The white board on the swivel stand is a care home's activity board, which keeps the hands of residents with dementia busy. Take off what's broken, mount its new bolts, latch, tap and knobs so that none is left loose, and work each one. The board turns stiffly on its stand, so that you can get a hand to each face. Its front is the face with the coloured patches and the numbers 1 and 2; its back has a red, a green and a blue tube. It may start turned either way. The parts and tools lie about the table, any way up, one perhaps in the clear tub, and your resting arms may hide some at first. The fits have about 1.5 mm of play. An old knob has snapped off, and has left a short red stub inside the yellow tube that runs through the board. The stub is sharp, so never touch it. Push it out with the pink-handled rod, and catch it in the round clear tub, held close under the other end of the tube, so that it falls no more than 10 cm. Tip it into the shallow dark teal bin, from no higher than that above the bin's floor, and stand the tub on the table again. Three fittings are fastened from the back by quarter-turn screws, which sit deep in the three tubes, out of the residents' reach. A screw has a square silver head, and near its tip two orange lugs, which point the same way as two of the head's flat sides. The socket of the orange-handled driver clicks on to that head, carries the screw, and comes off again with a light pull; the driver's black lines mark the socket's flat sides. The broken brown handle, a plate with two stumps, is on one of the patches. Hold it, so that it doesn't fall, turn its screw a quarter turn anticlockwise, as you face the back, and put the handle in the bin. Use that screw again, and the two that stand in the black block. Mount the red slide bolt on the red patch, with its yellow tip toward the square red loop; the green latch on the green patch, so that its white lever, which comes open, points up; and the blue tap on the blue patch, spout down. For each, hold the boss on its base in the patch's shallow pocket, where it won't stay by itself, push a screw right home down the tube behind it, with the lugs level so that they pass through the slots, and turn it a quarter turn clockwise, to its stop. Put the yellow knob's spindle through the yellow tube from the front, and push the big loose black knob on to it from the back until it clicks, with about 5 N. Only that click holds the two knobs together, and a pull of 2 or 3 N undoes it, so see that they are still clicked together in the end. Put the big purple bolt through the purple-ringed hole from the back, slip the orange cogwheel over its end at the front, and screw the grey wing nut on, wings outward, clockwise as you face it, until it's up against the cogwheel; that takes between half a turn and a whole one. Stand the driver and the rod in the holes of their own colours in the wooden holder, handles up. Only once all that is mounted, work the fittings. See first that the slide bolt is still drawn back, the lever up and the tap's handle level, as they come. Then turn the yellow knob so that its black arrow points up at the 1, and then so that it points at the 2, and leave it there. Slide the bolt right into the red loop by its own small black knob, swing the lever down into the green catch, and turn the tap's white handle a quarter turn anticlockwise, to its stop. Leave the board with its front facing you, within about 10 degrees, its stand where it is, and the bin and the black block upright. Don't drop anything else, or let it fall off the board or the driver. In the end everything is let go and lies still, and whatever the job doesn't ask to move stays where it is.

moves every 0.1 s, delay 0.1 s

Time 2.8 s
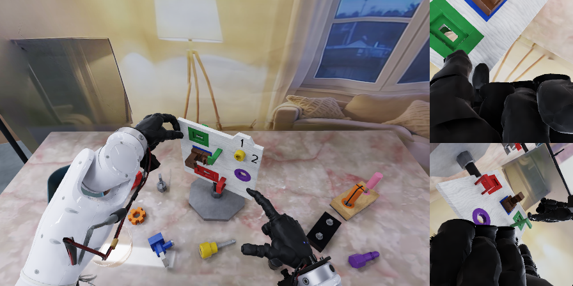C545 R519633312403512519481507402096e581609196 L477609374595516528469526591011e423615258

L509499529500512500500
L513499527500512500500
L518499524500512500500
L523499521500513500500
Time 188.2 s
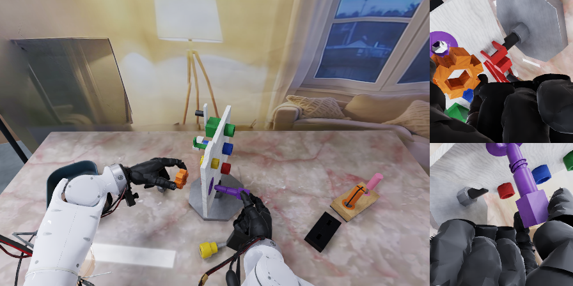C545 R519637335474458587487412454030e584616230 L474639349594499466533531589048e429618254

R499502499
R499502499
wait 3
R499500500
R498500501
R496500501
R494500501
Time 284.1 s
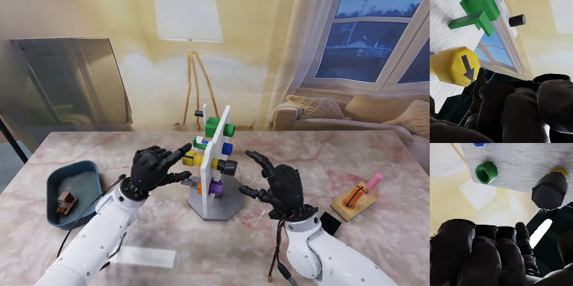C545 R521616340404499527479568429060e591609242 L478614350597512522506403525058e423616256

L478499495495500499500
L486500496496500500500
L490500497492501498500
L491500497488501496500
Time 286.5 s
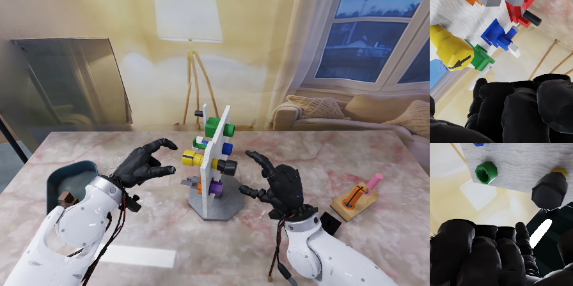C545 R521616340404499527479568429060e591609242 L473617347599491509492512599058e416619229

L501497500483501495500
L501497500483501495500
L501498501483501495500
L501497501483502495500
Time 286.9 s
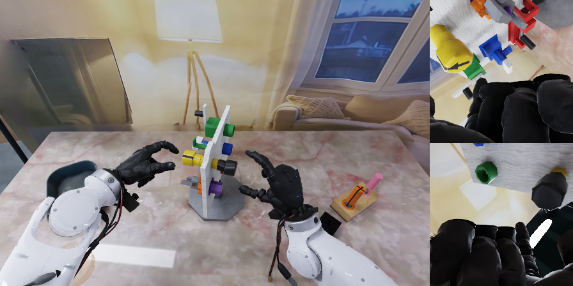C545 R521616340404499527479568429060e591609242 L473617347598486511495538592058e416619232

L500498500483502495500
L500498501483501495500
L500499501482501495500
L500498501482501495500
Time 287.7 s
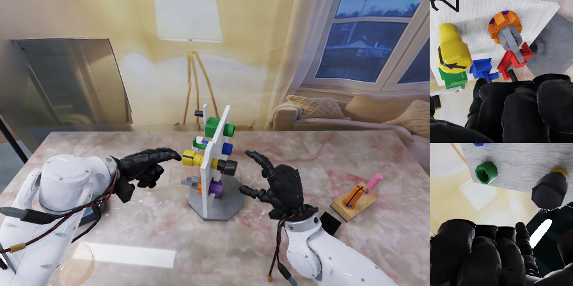C545 R521616340404499527479568429060e591609242 L474617347596479517507579561058e415617244

L501499501485502496500
L501500502487501496500
L501500501490501497500
L500500501493501498500
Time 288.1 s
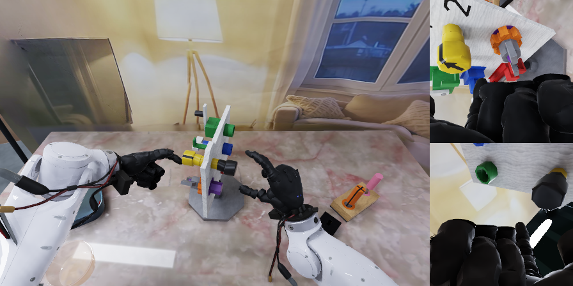C545 R521616340404499527479568429060e591609242 L474617347595477520513589543058e414615249

L500500500497501500500
hold
hold
hold
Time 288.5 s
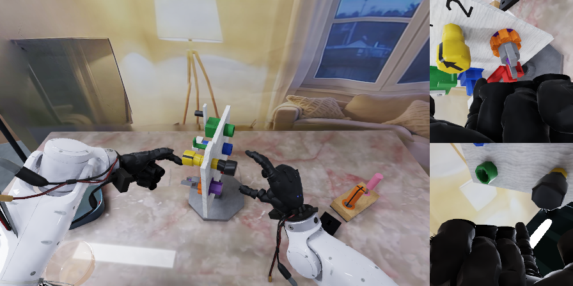C545 R521616340404499527479568429060e591609242 L474617347595477520513590542058e414615250

hold
L503500501501499500500
L507500502503499499500
L512499502504500499500
L512500502504500500500
L511499501504500500500
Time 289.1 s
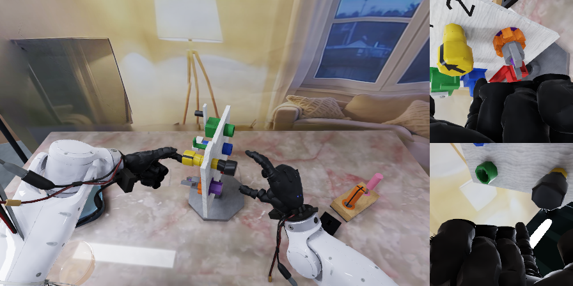C545 R521616340404499527479568429060e591609242 L477617348595476520513588546058e416616250

L510499501
L509500501
L509499501501499499500
L507499502
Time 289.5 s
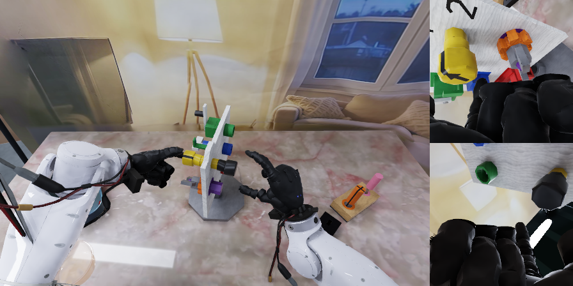C545 R521616340404499527479568429060e591609242 L481616349595475520513587548058e418617250

L506499500
L505499500
L504499500
L502499500
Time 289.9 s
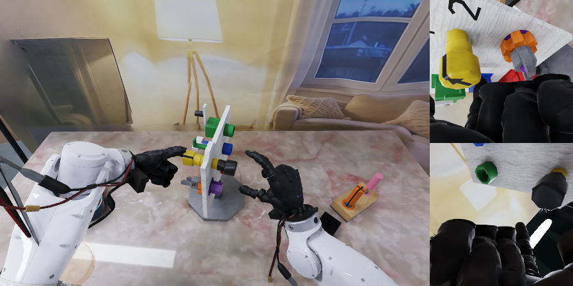C545 R521616340404499527479568429060e591609242 L482616349595475520513587548058e419617250

hold
hold
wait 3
L500500500501500500460
L500500500501500500460
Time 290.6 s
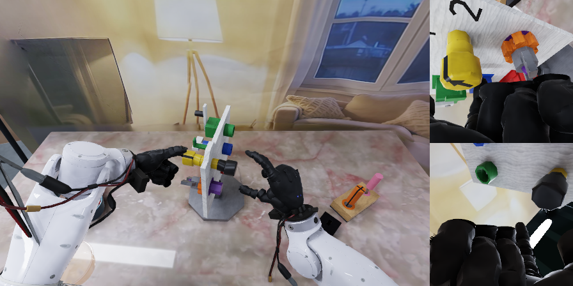C545 R521616340404499527479568429060e591609242 L483616349595475520513586549037e420617250

L500500500500500500463
L500501500500500500469
L500501500500500500469
L500501500500500500469
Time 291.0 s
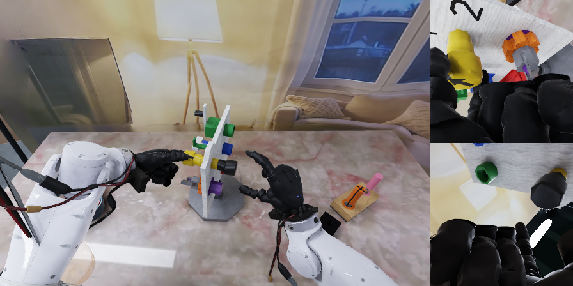C545 R521616340404499527479568429060e591609242 L483616349595474519513586550034e420617250

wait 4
L500501500502500500490
L500501500504500499490
L501501500508500498490
L501501500512500497490
L501502500515500496490
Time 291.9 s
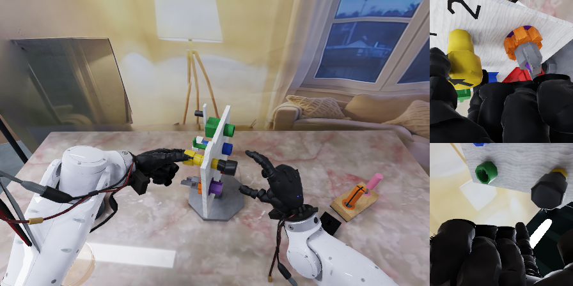C545 R521616340404499527479568429060e591609242 L483616349594469515515577562034e422619246

L501503500517500495490
L500503499517500495490
L500503499517500495490
L500503500517501495490
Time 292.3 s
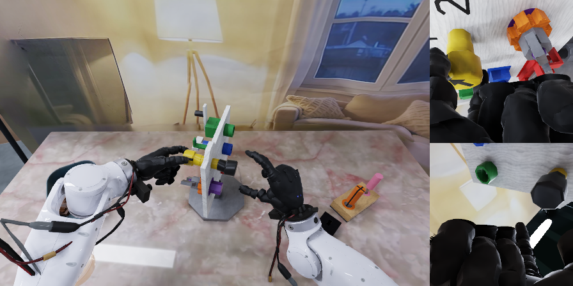C545 R521616340404499527479568429060e591609242 L483616350591460506520558579034e425621242

L502502501517501495490
L502502501517500495490
L502502500518500495490
L502502500518500495490
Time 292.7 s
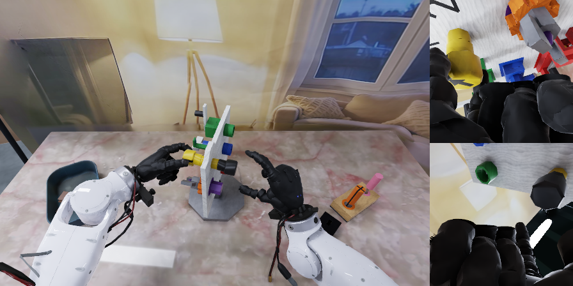C545 R521616340404499527479568429060e591609242 L483616350588454494524533591034e429622242

L501502501518501495490
L501502502518501495490
L502501502517500495490
L503500502515500496490
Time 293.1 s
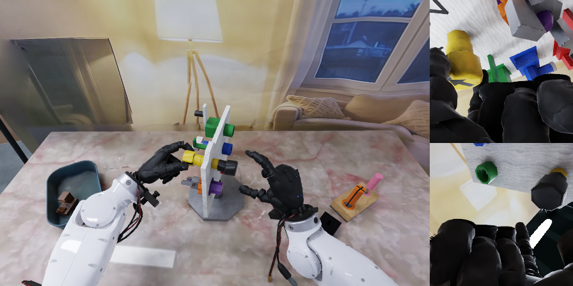C545 R521616340404499527479568429060e591609242 L483617350585450483525510596034e431622245

L503500501514501497490
L503500501510501498490
L502501501506500498490
L502501501503500499490
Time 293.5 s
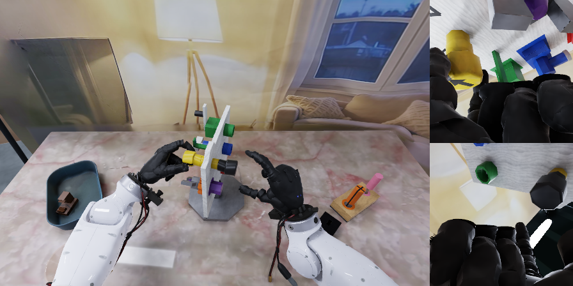C545 R521616340404499527479568429060e591609242 L483617351583450476525495597034e434621249

L502500501
hold
hold
L500500500
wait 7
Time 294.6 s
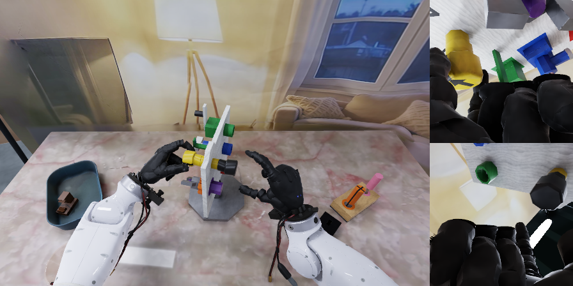C545 R521616340404499527479568429060e592609242 L483617351583450475525494597034e434621249

R506500500 L500500500500500500529
R511500500 L500500500500500500529
R524500500 L500500500500500500523
R533500500 L499499500500499499505
R539501501 L498499501
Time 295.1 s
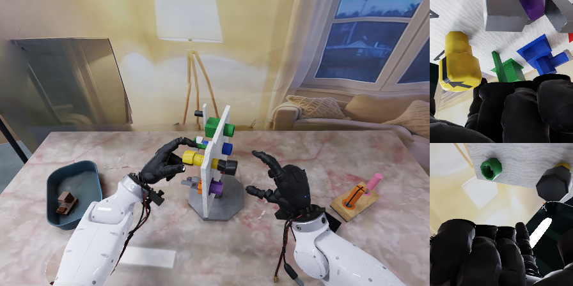C545 R530615339404498526479568429060e595607241 L484617351583450475526494597058e434621249

R538501501 L496499501
R534501500e507496491 L495499501
R534501500e505497490 L490500502
R537501500 L485500504
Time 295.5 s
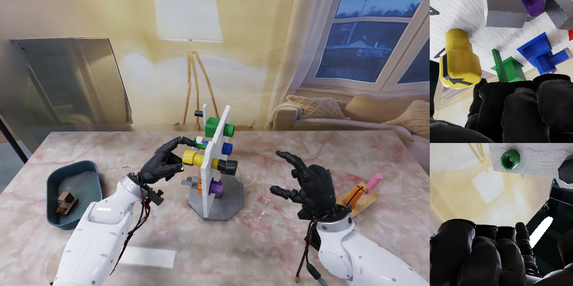C545 R542615339404498526479568429060e599604239 L482617351583449475525494597059e433620250

R534501501 L484500505
R533501501 L482497506502498503500
R535500500 L478495506503497505500
R529500501e501500495 L480489505505495509500
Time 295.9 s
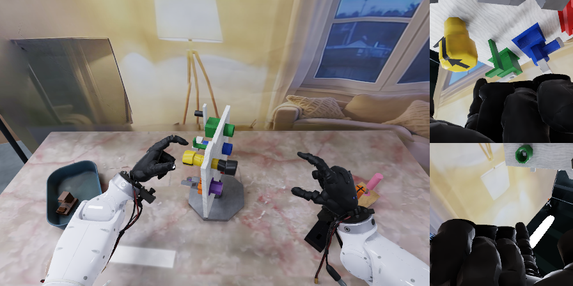C545 R557616338404499526480568429060e601602238 L474616353586455476523493597059e429620250

R520500502e497504494 L486486504506494512500
R510500501 L493483500508493513500
R504501500 L497484498510492514500
R500501500 L500486496512492514500
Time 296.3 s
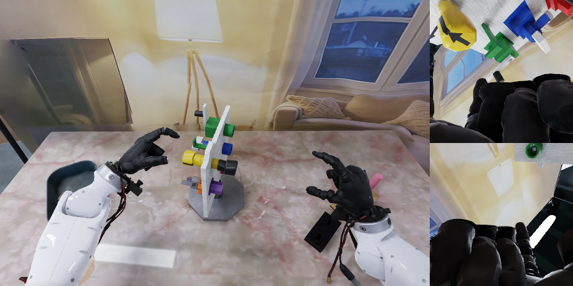C545 R561615339404499527479568430060e601602237 L472611354594473481516487598059e427620248

L500487496512493513500
Re494506495 L501489496513494512500
Re493508494 L501490496514494512500
L502491495514496511500e494500493
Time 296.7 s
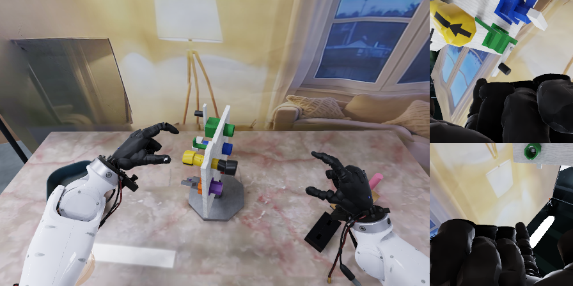C545 R561615339404498527479568430060e600603236 L472608353599496487511472595059e427621244

L502492495515497511500e491499494
L503495494515498512500
L503495494515499511500
L503495494516500510500
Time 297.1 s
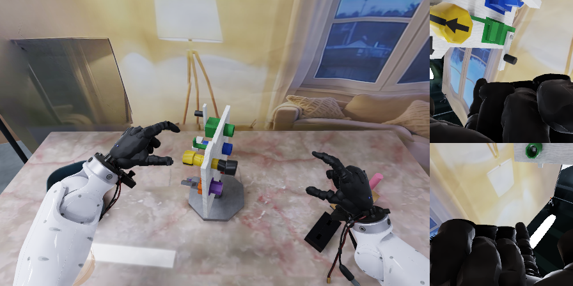C545 R561615339404499527479568430060e599605235 L473606351598517492515451586059e424620243

Re493507494 L502495495517500510500e483495501
Re493507494 L502495495516502509500e475492503
R502499500 L503499494516504511500
L504499495516505510500
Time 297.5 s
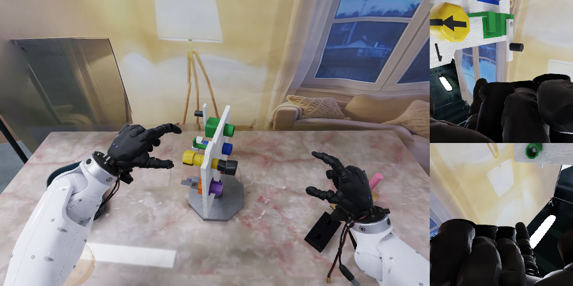C545 R561616339404498527479568429060e598606235 L474604349595532495526435572059e417618244

L503499495516505509500e475488510
L503499495515506510500e470484512
L503503494515507511500
Re495505496 L504501495515508510500
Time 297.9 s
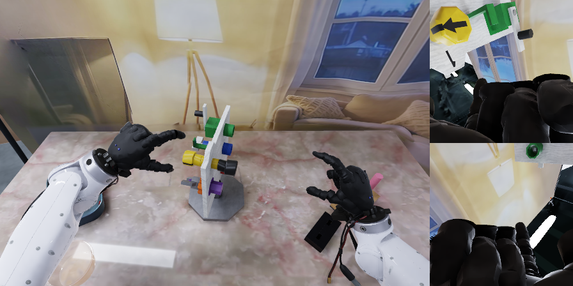C545 R561616339404499527479568430060e598606234 L475604347590544496539426555059e410614248

Re495505496 L503501496514509510500
L503501496513510510500e479480519
L503502495513510510500e480478520
L503505494513511511500
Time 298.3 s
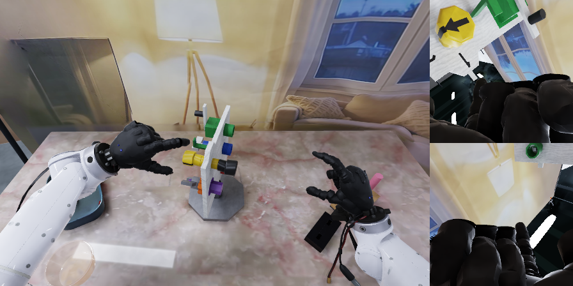C545 R561616339404498527479568430060e597607234 L477605345582557495555424534059e405608255

L504505494512512510500
L503505495510511509500
L503504496508510508500
L502504496506509507500
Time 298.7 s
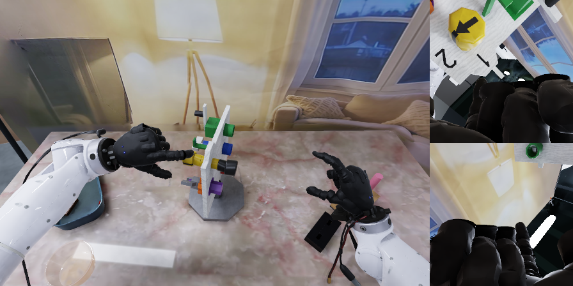C545 R561616339404499527479568429060e596607234 L478608342572569492569429513059e402602262

L503503497505507506500
L503504497504507505500
Re496504497 L503504496504507505500e495485512
Re496504497 L503503498504505504500e494486510
